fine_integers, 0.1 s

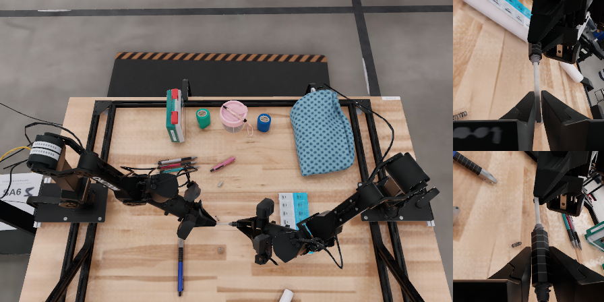R -87 -26 88, 35 86 -38, 74 -1 67, 13. L -81 58 92, -33 -86 -39, -77 0 64, 3. Camera -305 5 1044, 43 1 -90, 0 -100 -1
-8702,-2562,8843,-13354,-20555,-16128,1317,-8127,5839,9156,16564,-10879,2857,331

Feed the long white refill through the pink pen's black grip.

-8706,-2229,8961,-13412,-20486,-16187,0,-8122,5551,9160,16517,-10895,2857,0
